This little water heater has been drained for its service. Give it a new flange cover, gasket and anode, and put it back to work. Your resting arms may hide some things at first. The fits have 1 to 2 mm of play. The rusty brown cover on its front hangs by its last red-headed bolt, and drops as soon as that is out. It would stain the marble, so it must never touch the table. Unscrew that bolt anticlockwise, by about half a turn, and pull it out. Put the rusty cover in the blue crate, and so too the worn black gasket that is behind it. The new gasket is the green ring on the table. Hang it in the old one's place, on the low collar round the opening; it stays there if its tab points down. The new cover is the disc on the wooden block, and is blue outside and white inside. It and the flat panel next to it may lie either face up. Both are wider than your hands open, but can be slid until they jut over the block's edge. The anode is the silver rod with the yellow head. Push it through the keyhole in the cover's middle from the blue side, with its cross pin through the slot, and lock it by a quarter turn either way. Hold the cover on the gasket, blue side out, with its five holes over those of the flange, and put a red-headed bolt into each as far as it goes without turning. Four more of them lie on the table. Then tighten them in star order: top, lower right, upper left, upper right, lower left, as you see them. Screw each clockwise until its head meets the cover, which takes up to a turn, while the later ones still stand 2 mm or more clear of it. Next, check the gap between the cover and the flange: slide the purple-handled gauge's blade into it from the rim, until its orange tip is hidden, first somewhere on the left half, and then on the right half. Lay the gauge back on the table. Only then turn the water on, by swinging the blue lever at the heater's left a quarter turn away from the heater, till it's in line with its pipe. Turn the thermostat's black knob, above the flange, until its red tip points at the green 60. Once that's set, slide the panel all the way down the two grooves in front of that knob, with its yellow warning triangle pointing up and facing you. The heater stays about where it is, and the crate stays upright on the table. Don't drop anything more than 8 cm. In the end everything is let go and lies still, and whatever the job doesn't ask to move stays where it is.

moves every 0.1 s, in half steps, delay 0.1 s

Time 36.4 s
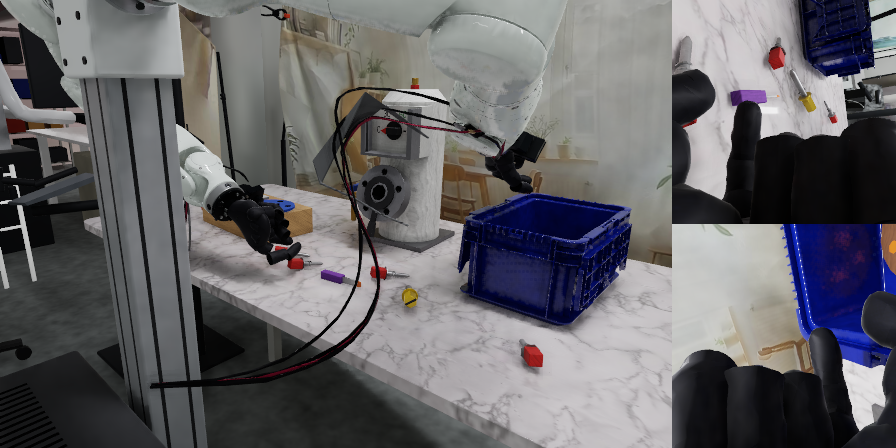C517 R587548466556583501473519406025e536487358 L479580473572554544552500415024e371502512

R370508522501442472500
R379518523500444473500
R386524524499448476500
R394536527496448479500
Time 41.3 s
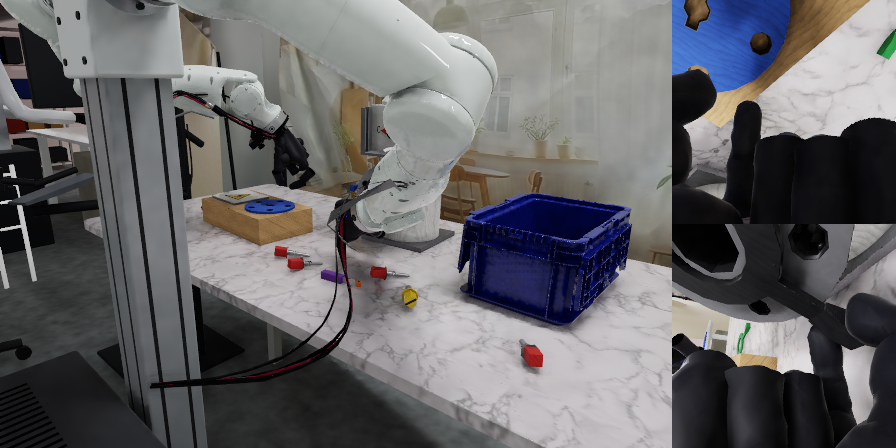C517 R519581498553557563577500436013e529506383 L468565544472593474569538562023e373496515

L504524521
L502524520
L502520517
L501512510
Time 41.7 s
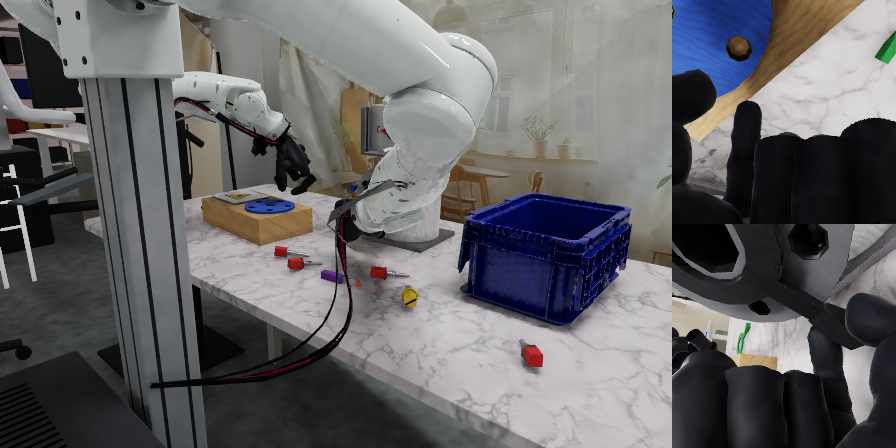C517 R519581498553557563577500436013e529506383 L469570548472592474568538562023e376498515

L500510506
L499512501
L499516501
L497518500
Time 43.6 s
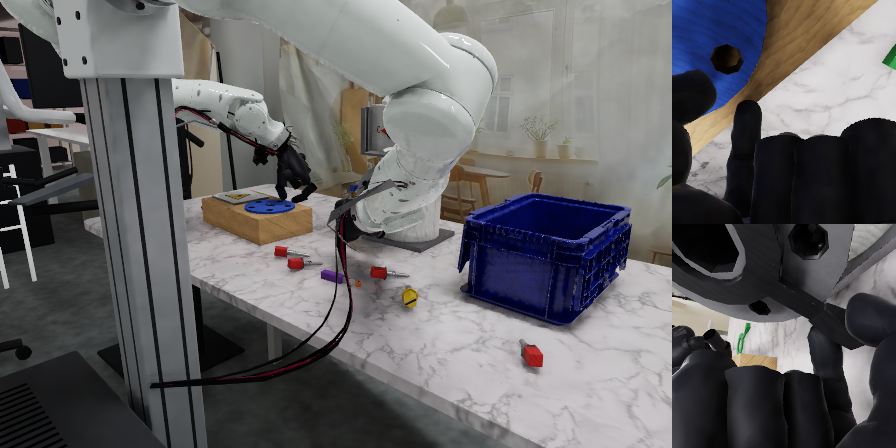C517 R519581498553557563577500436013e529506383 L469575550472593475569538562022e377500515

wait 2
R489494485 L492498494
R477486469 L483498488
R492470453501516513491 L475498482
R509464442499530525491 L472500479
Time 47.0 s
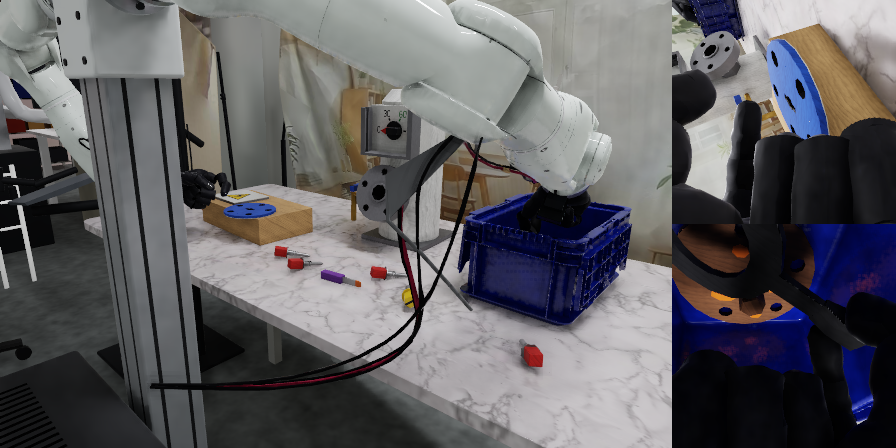C517 R592570463448574542419473448013e533500370 L429564521579493439555551566023e339483502

R493542493499500501520 L473526465452442496500
R493522493499500501520 L481524468452446496500e486512483
R495510494499500501512 L492520477452450498500e489510485
R494510497 L499518482450452500500
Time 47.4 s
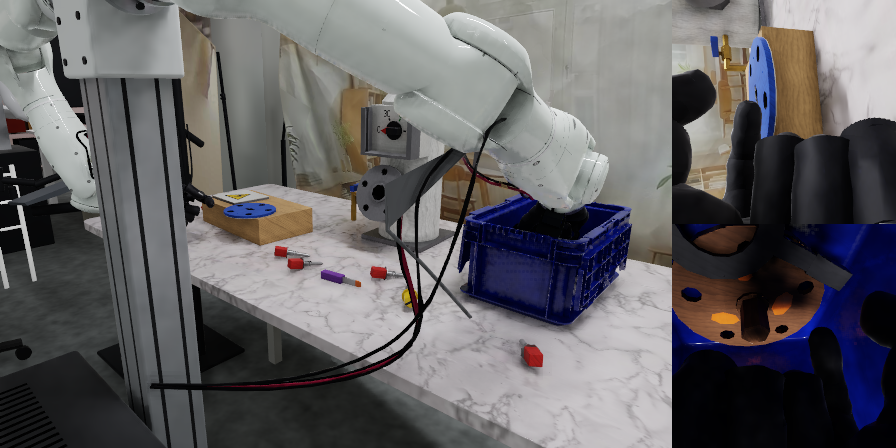C517 R592575462448574542419472449024e532503373 L423569517596477483529572563023e338484499

R494510497 L510514488449458501500
R494510497 L519514494449462504500
R494508497 L530510500449464504500
R496506498 L535508508446466504500
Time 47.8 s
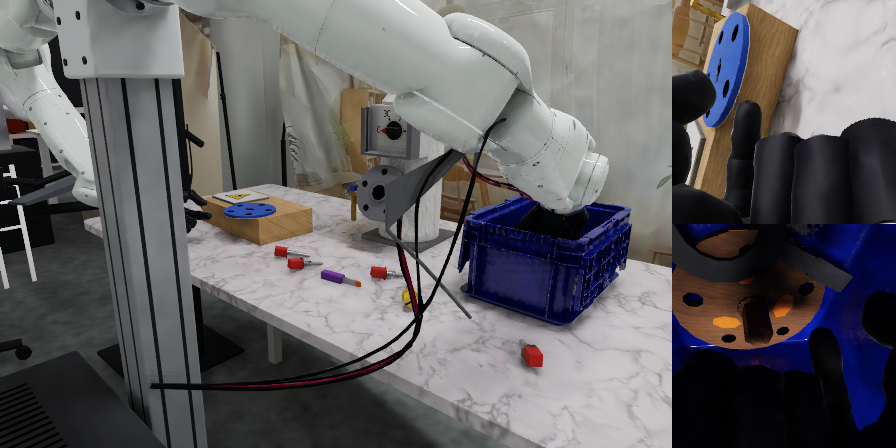C517 R592576462448574542419472449025e532503373 L424574515596482522509592538023e337484499

L539506510445466502500
L541504514446466504500
L529498511469482502500
L521488508494498497500
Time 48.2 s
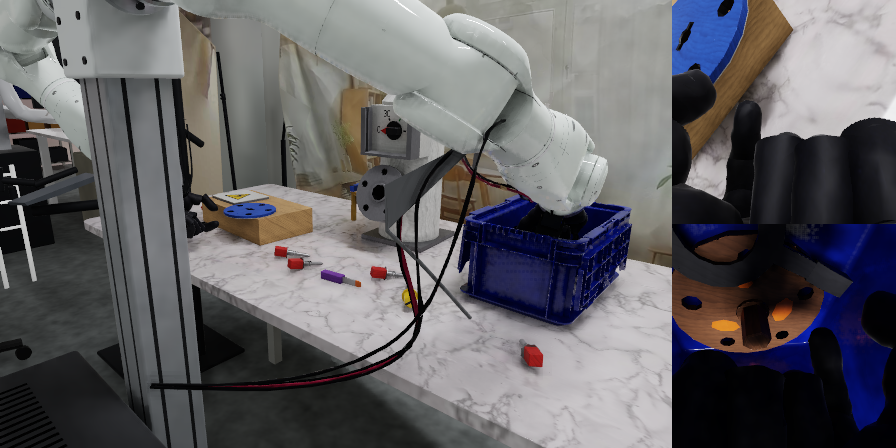C517 R592576462448574542419472449025e531503373 L429577517587500549500600501023e338484500

L503496503
hold
hold
R500456500
R500410500501498499500
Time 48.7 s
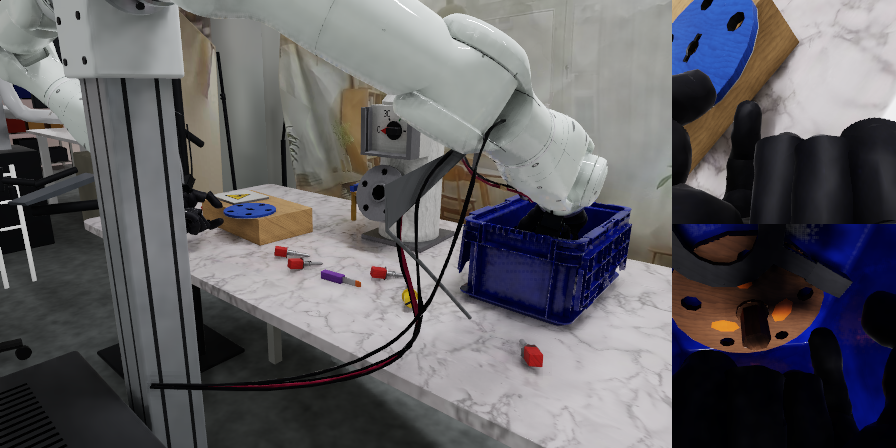C517 R591576461447574541419471449025e532502371 L431576517587499549501600500023e339485500

R503380503
R500378508
R500424508
R501468507
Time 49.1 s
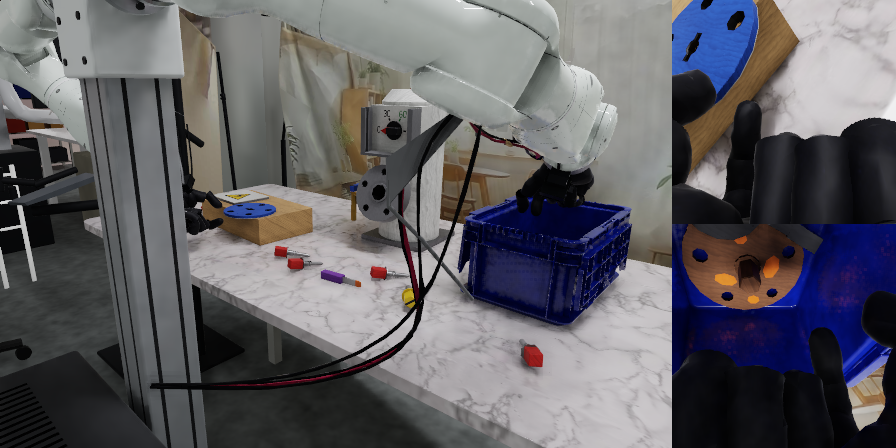C517 R591557461448574541419472448025e534496363 L431576517587500549500600500023e339484500

R500496503
R500496503
R500496503
R500496503
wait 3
R474484481506516492508 L487474501518504522513
R446468463512532483508 L474448505534508542513
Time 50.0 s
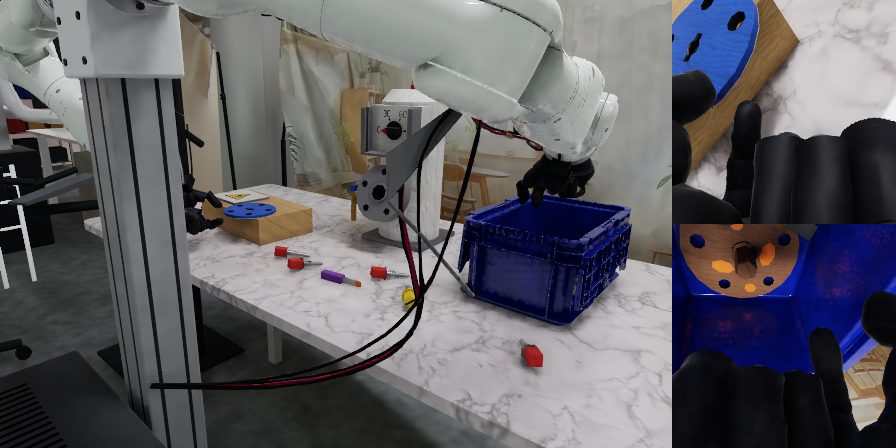C517 R591554461450575544417474450026e534494360 L430576518587501549497600503026e339484500

R412478453511528482505 L484442509537514542518
R392490461510522488500 L492452515534518539513
R371498453510524490500 L509468539533526538508
R356500443510526490500 L525478556531534536500
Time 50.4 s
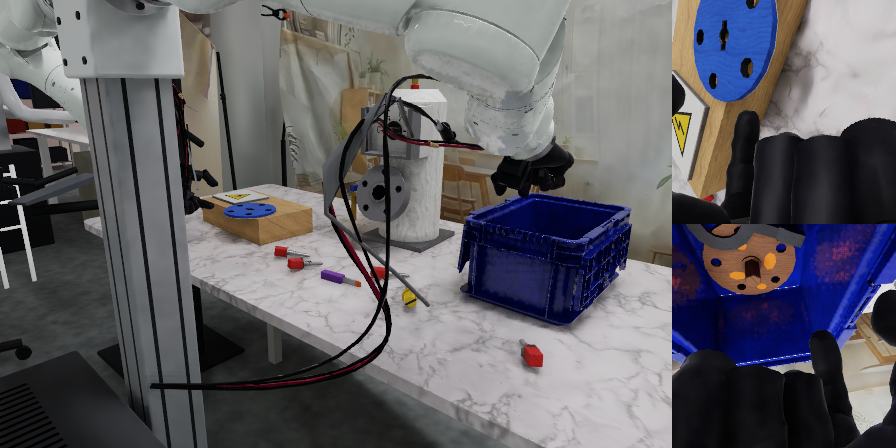C517 R578548452472575560405488470031e529488342 L426566521590517540469590530045e339482501

R355512447507520493500 L545488584533542535500
R370520454504518496500 L556496598531548536500
R391536459503516497500 L561502607528548536500
R402546463504514499500 L561504607526548533500
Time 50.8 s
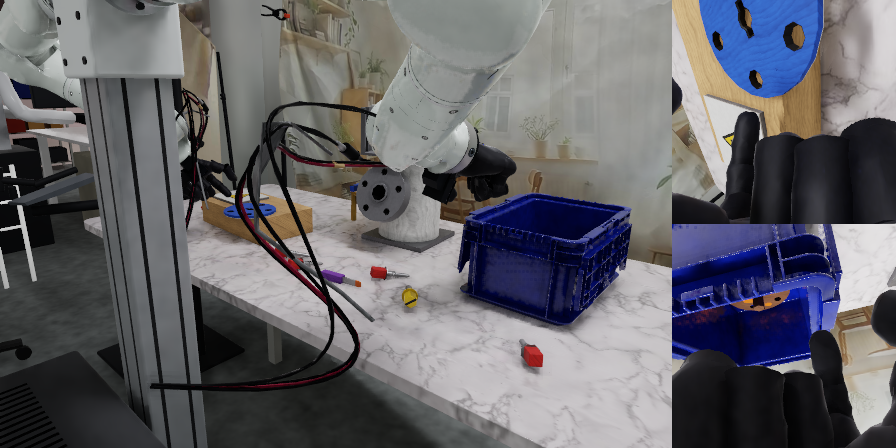C517 R554549443488572569401497486031e524484333 L435565536592537515462570560047e342486503

R422564466503512500500 L563504605524548532500
R435574471501510499500 L560504605526546533500
R451592474500508500500 L559506604524546532500
R461606476500508500500 L559508601523546533500
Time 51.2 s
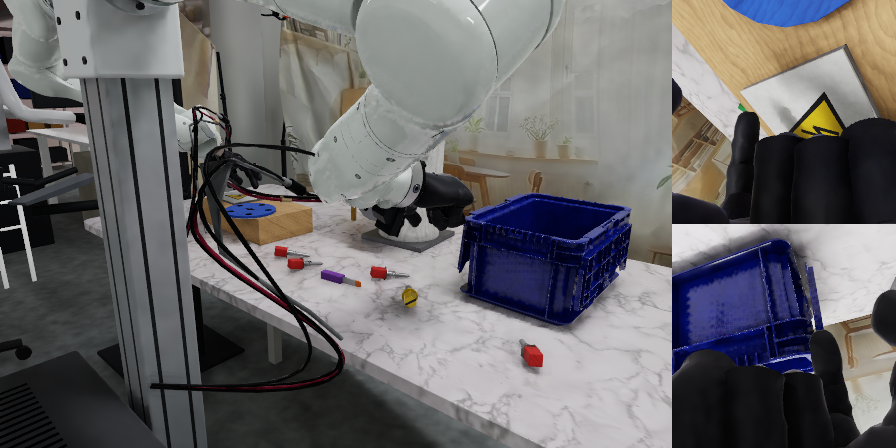C517 R539560438496569572400499494031e520494333 L447567556581558491474548583047e350491507

R468614475499508499500 L553510595524544535500
R467620476499508499500 L552510588524544535500
R481576482 L543516578523544536500
R492532488 L534520572526544539500
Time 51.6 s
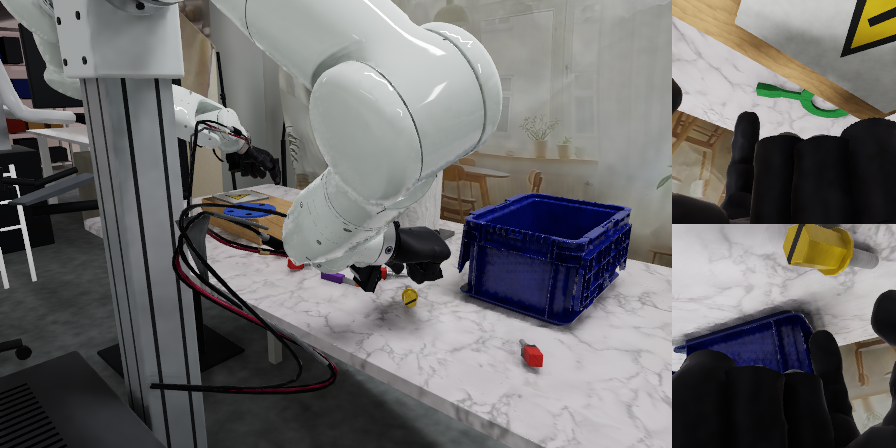C517 R533580434500569573400500500031e512508336 L457569574558579480495529596047e363493513

R502502496 L526526560527542543500e573504520
L522530553527542543500e572506515
L515536543527540543500
L509538539528540545500
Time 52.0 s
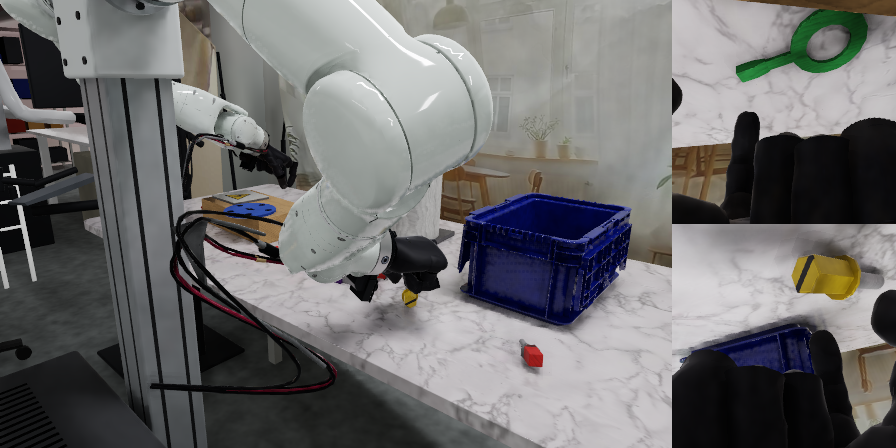C517 R533582434500569572400500500031e511509336 L461574586525596484519511598047e377494517

L507540534527540546500
L507538534527540546500
L505524520517524527500
L503508506505506509500
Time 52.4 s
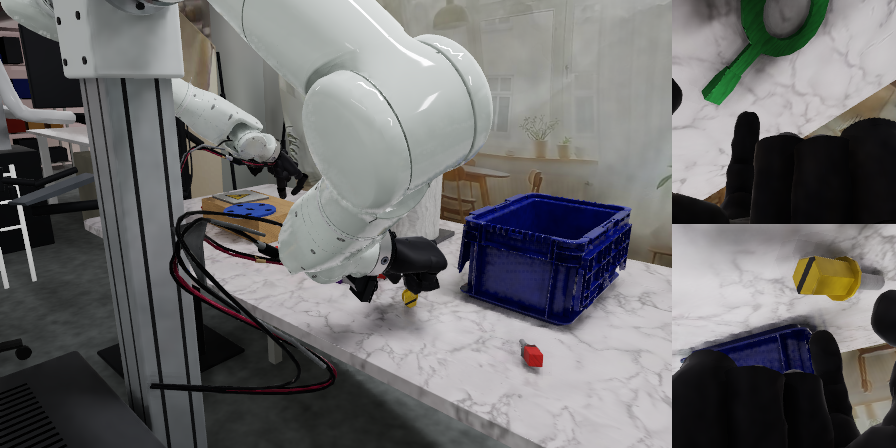C517 R532582433500569572400500500031e511509336 L462582593492600500543503590047e389494518

hold
hold
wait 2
L510512507
L515524513499498499500
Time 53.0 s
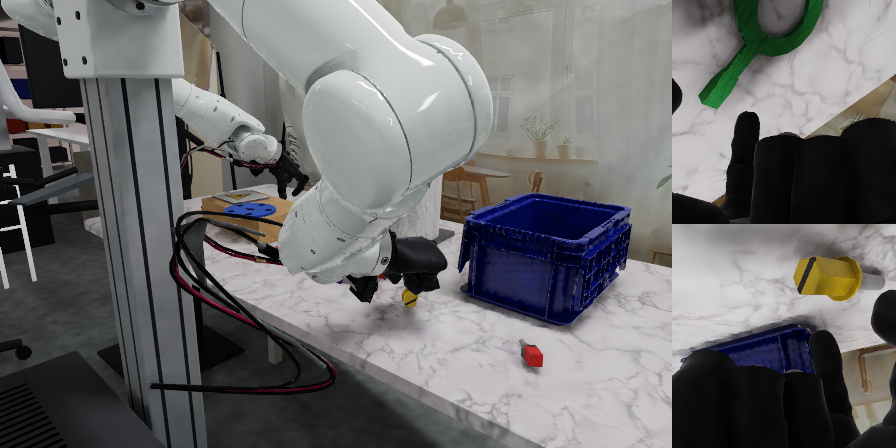C517 R532582433500569572400500500031e511509336 L463582594490599502544503590047e392495518

L514532509
L507534504
L503522500
L500520497
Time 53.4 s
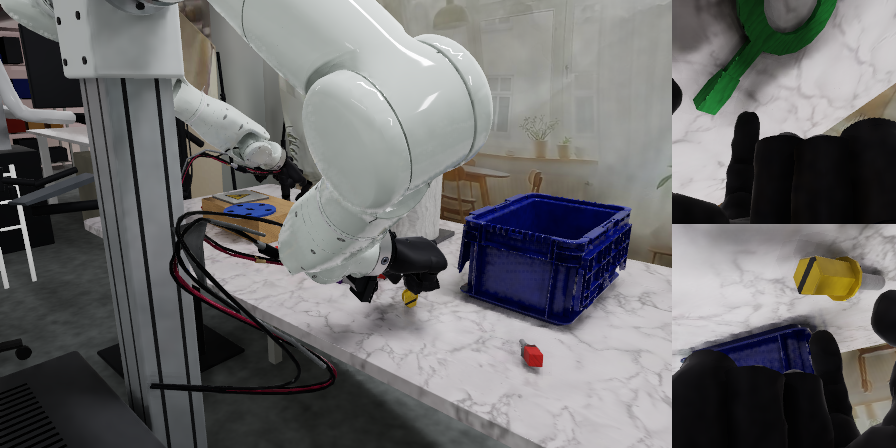C517 R532582433500569572400500500031e511509336 L465587596491600501543503590047e399499515

L500520497
L500518497
L504512496500500500494
L507506496500500500494
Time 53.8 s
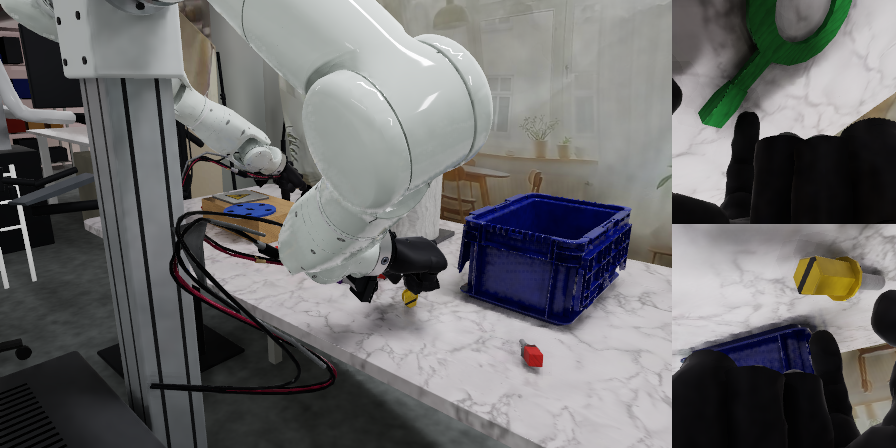C517 R532582433500569572400500500031e511509336 L465590596491600501543503590047e402501514

L509504495500500500491
L507504496500500500494
L507506496500500500493
L507506493500500500495
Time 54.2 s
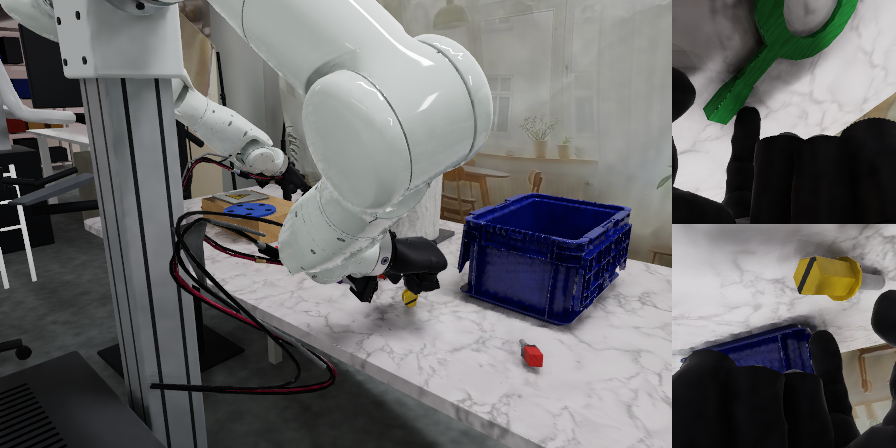C517 R532582433500569572400500500031e511509336 L466591595491600502543502590036e403501513

L507506493499500499492
L509506495497500500495
L506504497
L503502497
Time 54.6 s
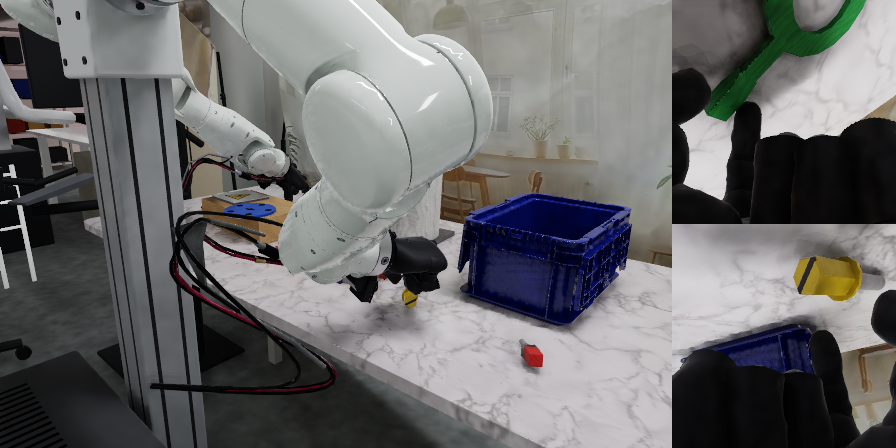C517 R532582433500569572400500500031e511509336 L468592594490600501543503590026e405502512

hold
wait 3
L500504500
L500506500
L501508499
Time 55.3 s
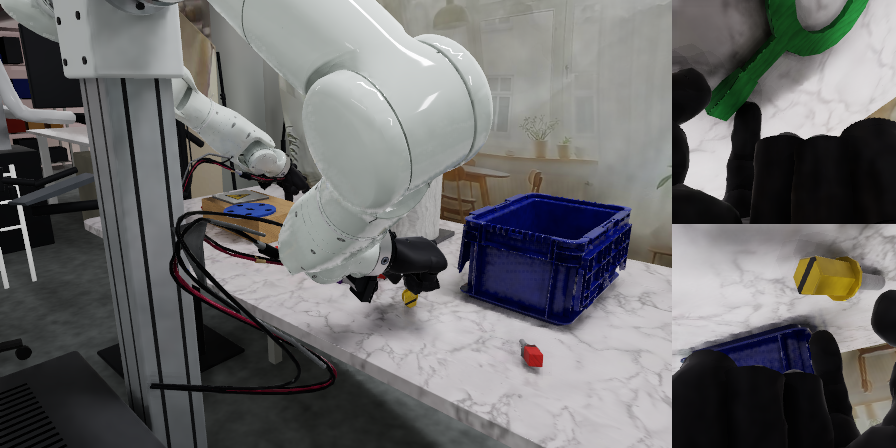C517 R532582433500569572400500500031e511509336 L468592595490600501542503590026e406502512

L502510496
L500510497
L501510499
L500500500
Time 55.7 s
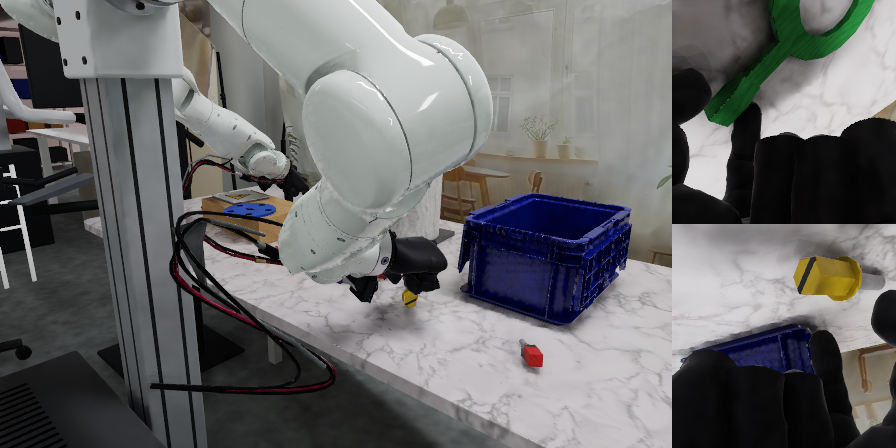C517 R532582433500569572400500500032e511509336 L468593594491600501542503591026e407503511

L500500500
hold
hold
L497500503500498500475
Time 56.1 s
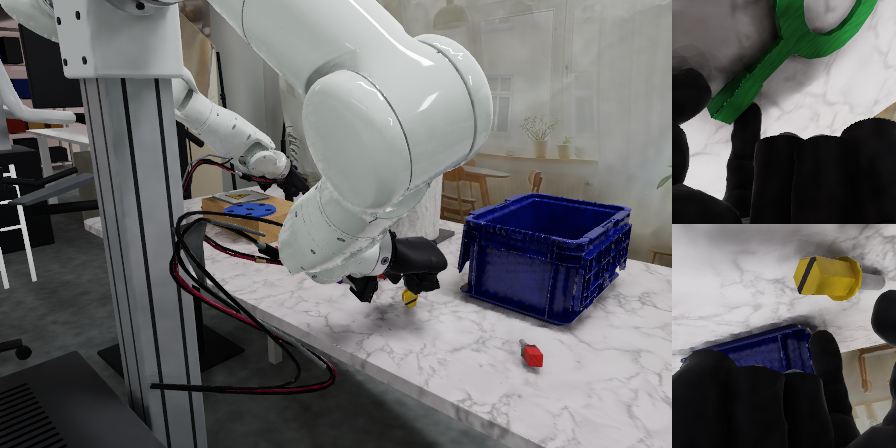C517 R532582433500569572400500500032e511509336 L468593594491600500543504590026e406503511

L499500501500498500475
L500500500500500500491
L501500499500500500491
L501500499500500500491
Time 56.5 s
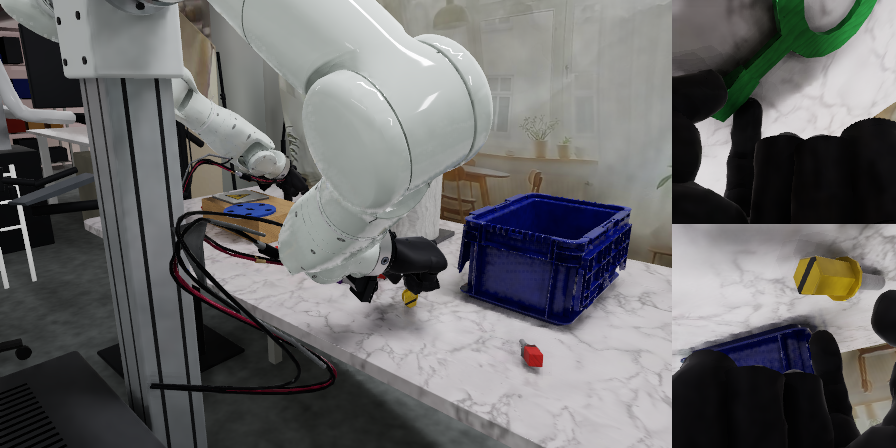C517 R532582433500569572400500500032e511509336 L467593594491600500542504591014e406503512

hold
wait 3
L500476500
L500452500
L504436496504504502491
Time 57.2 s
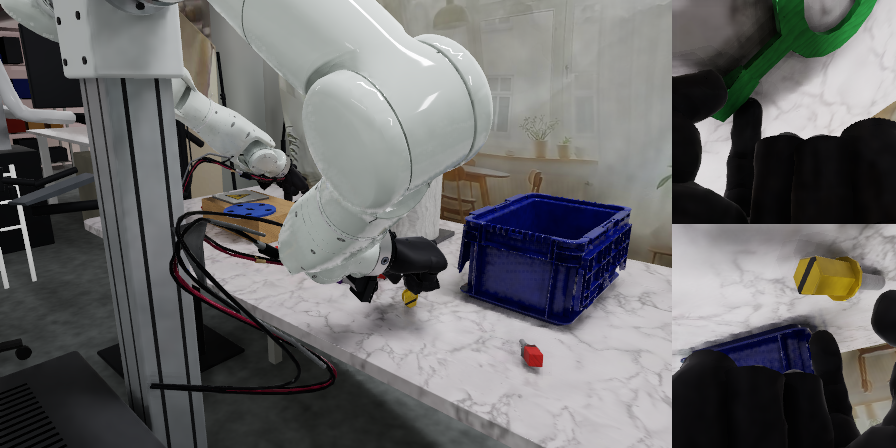C517 R532582433500569572400500500032e511509336 L467591594490600500542504591014e403501513

L509436486506508503491
L526446443512526513491
L538452412519540523491
L549462386520546525491
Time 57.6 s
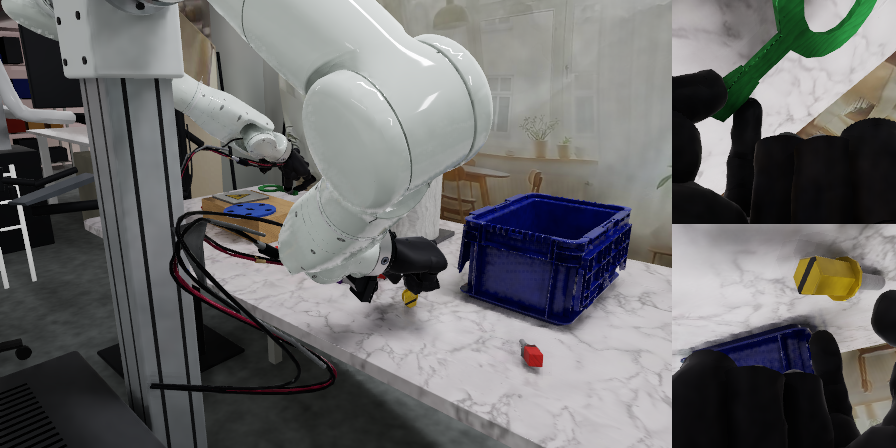C517 R532582433500569572400500500032e511509336 L470579588483598509551501586014e394492519

L546462386523546525491
L537468381526544525491
L531474378529542525491e500482506
L523484372532538522491e508494500
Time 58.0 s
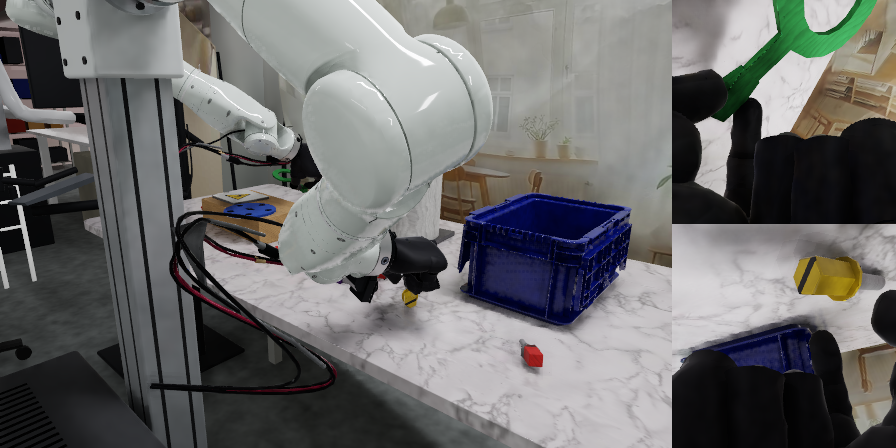C517 R532582433500569572400500500032e511509336 L478571566472590535575498566014e392485521

L517492366533534518491
L515502355535538517491
L516506351536540515491
L518510361532544514491
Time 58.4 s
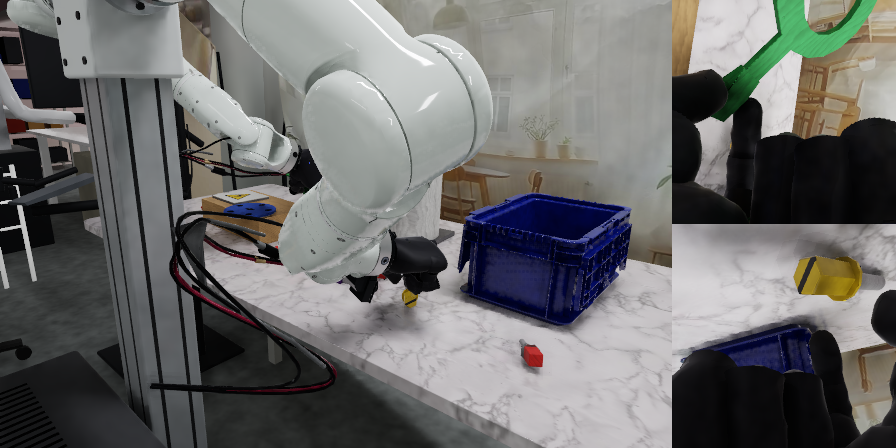C517 R532582433500569572400500500032e511509336 L482568541474572564589494544014e397485521

L523510366527550511491
L530508382521556508491e524514491
L535510388517560506491e516512493
L546516397514562503491
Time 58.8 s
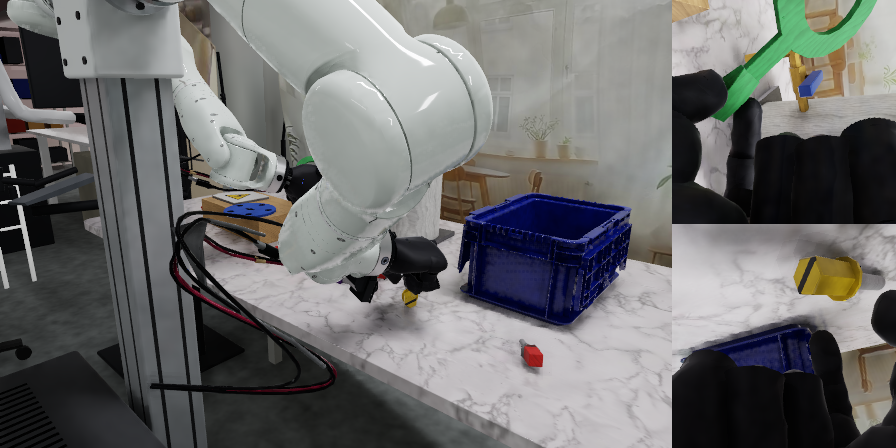C517 R532582433500569572400500500032e511509336 L488569516498557582599493508014e406486519

L559520399515566502491
L572522413521566496491
L583526425526564492491
L578530446521550494491e543528473
